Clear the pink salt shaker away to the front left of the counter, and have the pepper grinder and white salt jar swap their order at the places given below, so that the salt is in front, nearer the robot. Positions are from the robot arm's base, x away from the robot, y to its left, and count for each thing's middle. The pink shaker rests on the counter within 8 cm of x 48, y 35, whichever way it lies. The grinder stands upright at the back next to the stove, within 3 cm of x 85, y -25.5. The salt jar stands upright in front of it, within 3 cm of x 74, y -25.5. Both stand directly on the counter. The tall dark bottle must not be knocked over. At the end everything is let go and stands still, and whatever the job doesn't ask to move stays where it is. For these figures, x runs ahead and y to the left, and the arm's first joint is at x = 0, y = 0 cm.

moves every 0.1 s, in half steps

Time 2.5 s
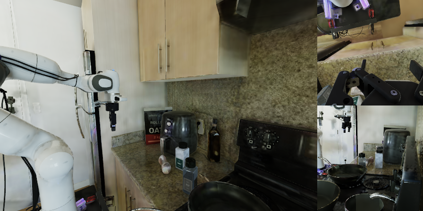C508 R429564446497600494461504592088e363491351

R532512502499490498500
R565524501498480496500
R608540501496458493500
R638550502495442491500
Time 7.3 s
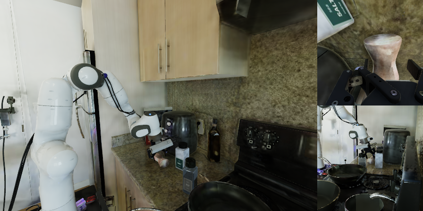C508 R500623465515595527407523470081e418489398

R512538519
R512530514
R510520511502500499460
R508510507502500499460
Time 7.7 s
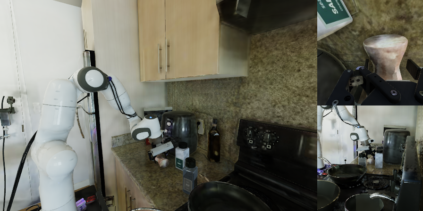C508 R501628467515595526407523470074e421491401

R504504504502500499460
R504502503502500499460
R501502502503500501460
R498502501503500501460
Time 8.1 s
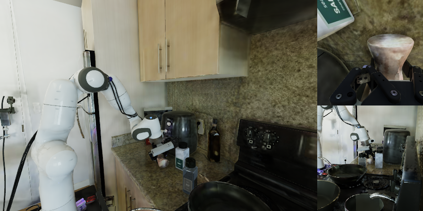C508 R501628467515595527408523470059e421491402

R498502501500500500460
R498502501500500500460
hold
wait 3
R490496494
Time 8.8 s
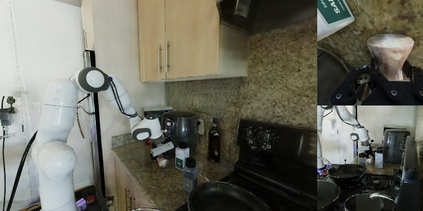C508 R501628467515595527408523470059e421491402

R481488485
R472470476
R463452467
R463428467
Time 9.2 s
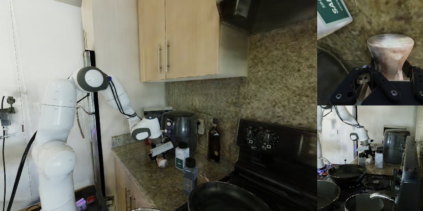C508 R500627466515595526408524469059e420490400

R469406469
R471416474
R474438480504504503490
R473462482
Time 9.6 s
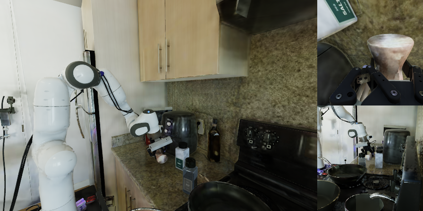C508 R499618464517595527408525469059e415487393

R477478485
R480484488
R482482491
R485482492
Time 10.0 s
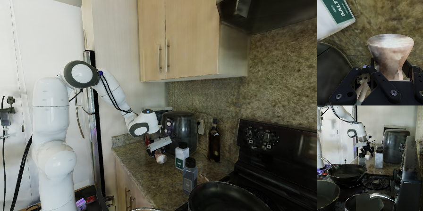C508 R498618464516595527408525469059e415486392

R485480492
R485480492
R485480492
R485480492
R485480492
R485482492
R488486495
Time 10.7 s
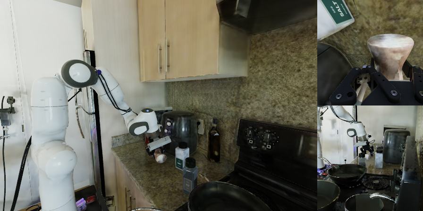C508 R497616463516595527408524470059e413486391

R491490496
R495496498
hold
hold
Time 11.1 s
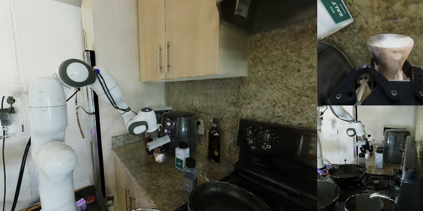C508 R496616463516595528407524471059e412485390

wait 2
R474498520498504501490
R446496539500508500490
R413490564500514500490
R395486580502518499490
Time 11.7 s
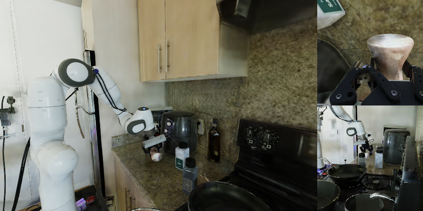C508 R488615468516596525406522474059e411485390

R383480597504526498490
R382478604505532497490
R418482577505526497490
R418486582505530497490
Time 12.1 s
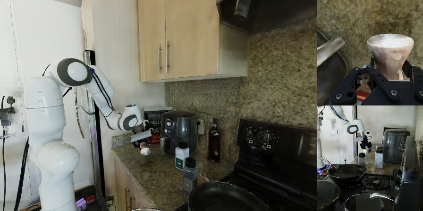C508 R471613482520595523404523487059e406484390

R417488589504536500490
R403492610503540501490
R391494629501542502490
R390512641501540502490
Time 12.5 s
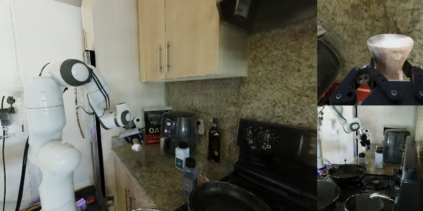C508 R455610495525595520403524507059e404484393

R394530645500538500490
R413554629498532501490
R430572614497526504490
R455580588497518504490
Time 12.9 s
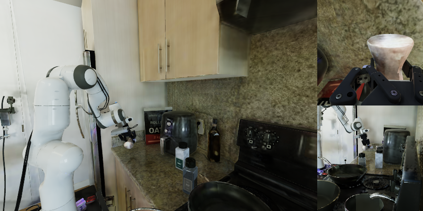C508 R441614510528595516406524522059e405488403

R473578567497512504490
R489568546498506501490
R497558533
R498546528
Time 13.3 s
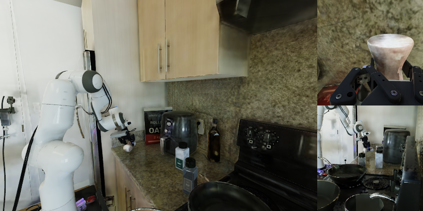C508 R439622514529595514407525526059e407491411

R497540526
R496536527
R494536528
R493536526
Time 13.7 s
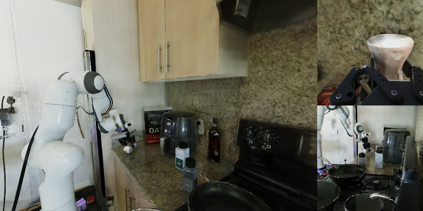C508 R439625514530595513407525526059e407493413

R493536526
R493530526
R493526526
R493522526
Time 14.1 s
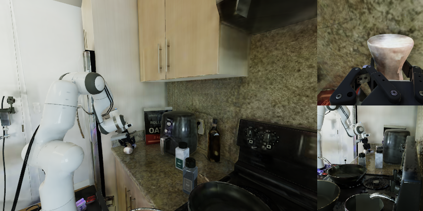C508 R439626514530595513407525526059e407493414

R493520526
R495518525
R495518525
R495518521
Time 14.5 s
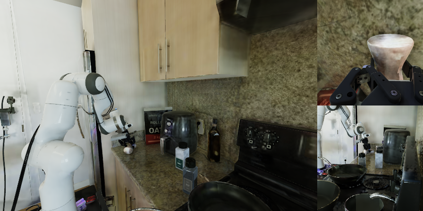C508 R439627515529595514407525526059e408494415

R496516518
R495514516
R496512515
R496512513
R496512513
R496512513
R496512513
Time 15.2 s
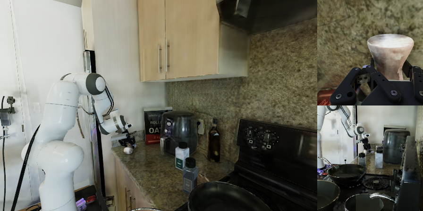C508 R439627515529595514407525526059e408494415

R496512513
R497512513
R498510510
R498510505
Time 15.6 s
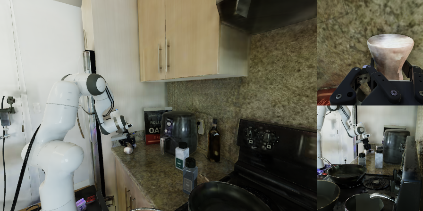C508 R439628517529595515406524526059e408495416

R496510502
R496510500
R497510499
R497510499
R497508499499500503530
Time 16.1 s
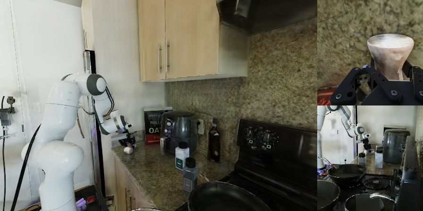C508 R439628517529595515406524526059e408495416

R497506499499500503530
R497504499499500503530
R496504497498500501524
R489484492498500501514
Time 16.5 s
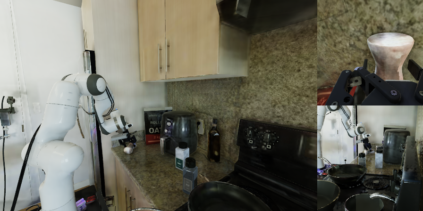C508 R439627518529595515406524526086e408494416

R482464487498500501505
R473426478
R463392467
R493378425493502504500
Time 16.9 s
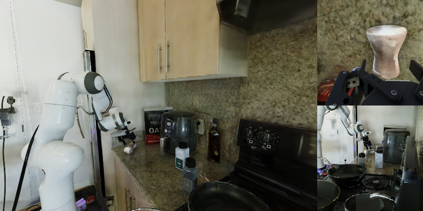C508 R437618520529594517407524527088e406492412

R524376383489504505500
R566396346485506510500
R591418329481508512500
R603436327478508514500
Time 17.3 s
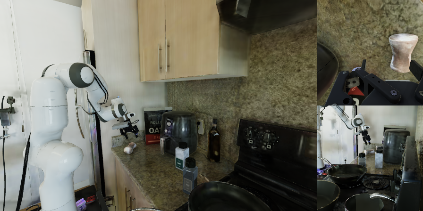C508 R448602505527596512407523530088e403485396

R604448333477508516500
R601456341476508519500
R598460348477510521500
R595462351480510522500
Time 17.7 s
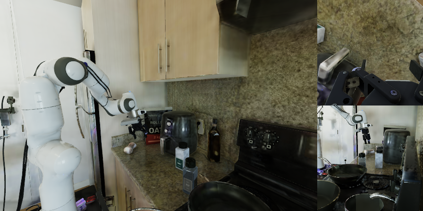C508 R468595483522598500408521534088e402483386

R593460357484512522500
R591458360492512520500
R588458359498512519500
R582458356508512516500
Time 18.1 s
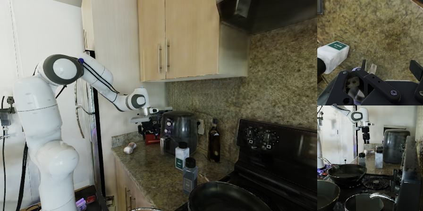C508 R487589463516599495410517541088e403482380

R575458355515512512500
R566458350522512509500
R556462349530510505500
R550466347536508500500
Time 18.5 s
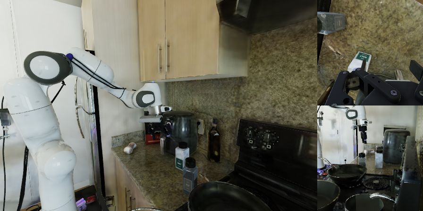C508 R503582440514599503414511550088e401482372

R549470350542508494500
R549474352542506490500
R551478358544506489500
R559488365539504489500
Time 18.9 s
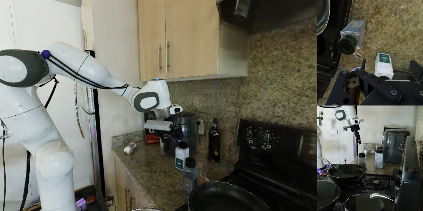C508 R516577416520596521418505558088e396483361

R570498373537502488500
R577520396527500491500
R585538419521500492500
R571554467512498496500
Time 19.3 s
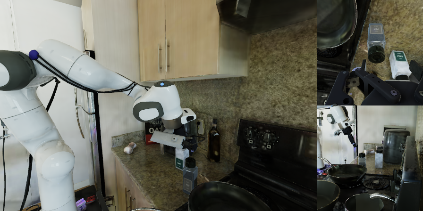C508 R528578397526590534421500561088e399483358

R558564504
R538552521
R522534522
R513516513
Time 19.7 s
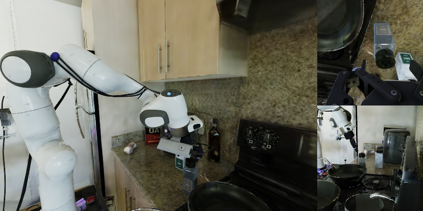C508 R533585397526591534420500561088e406483364

R506504508
R503500505
R498500505
R496502506
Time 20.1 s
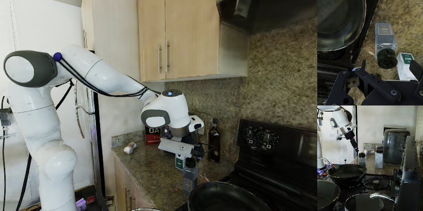C508 R534585397526591533420501561088e407483365

R497502508
R497502508
R497502508
R497502508
R497502508
R496502506
R496504504
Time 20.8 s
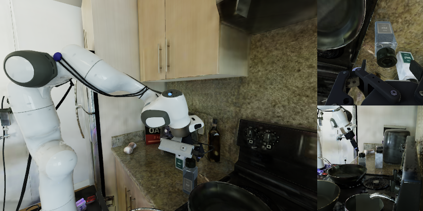C508 R534585398526590535420500560088e407483365

R495504503
R496504502
R496504502
R496504502
R496504502
R496504502
R496504502
R496504502
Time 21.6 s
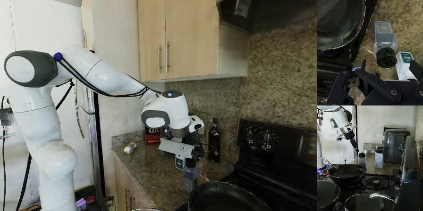C508 R534585398526590535420500559088e407483365

R496502502
R496502502
R496500502
hold
R498522510
R501542520500496500500
R508562525
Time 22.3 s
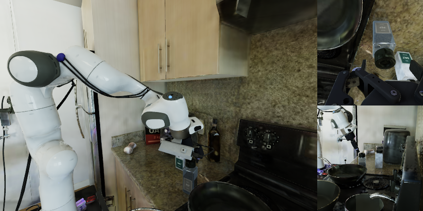C508 R534588400525590537419498558088e409483367

R516572523
R521570519
R522564513
R522550509
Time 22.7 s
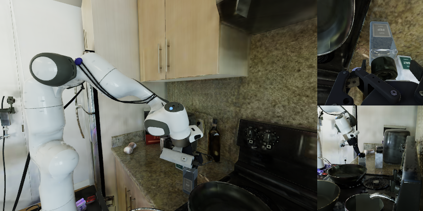C508 R534598404524590537418498558088e415484376

R525536505
R524526503
R522520504
R517512503498502496460
